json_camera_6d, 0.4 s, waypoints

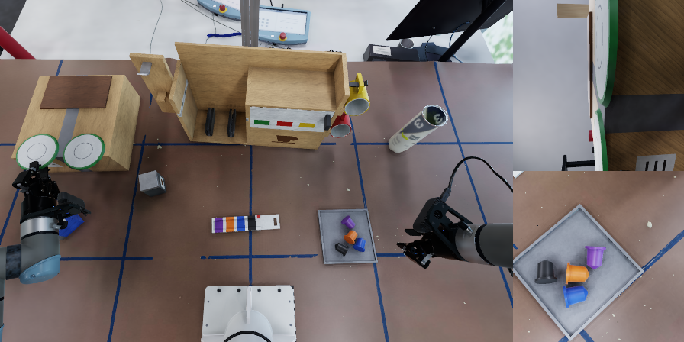R 400 182 642, -15 23 96, 64 -71 28, 43. L -646 -10 714, -37 -84 39, 1 42 91, 30. Camera 811, 2 -34 -94
{"right": {"position": [0.400, 0.182, 0.642], "rotation": [-0.751, -0.659, 0.040, 0.643, -0.715, 0.276], "gripper": 0.043}, "left": {"position": [-0.646, -0.010, 0.714], "rotation": [0.930, -0.339, 0.144, 0.012, 0.420, 0.908], "gripper": 0.030}}

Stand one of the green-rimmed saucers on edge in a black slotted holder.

{"right": {"position": [0.400, 0.182, 0.642], "rotation": [-0.751, -0.659, 0.041, 0.643, -0.715, 0.275], "gripper": 0.043}, "left": {"position": [-0.653, -0.027, 0.712], "rotation": [0.930, -0.339, 0.145, 0.011, 0.418, 0.909], "gripper": 0.015}}
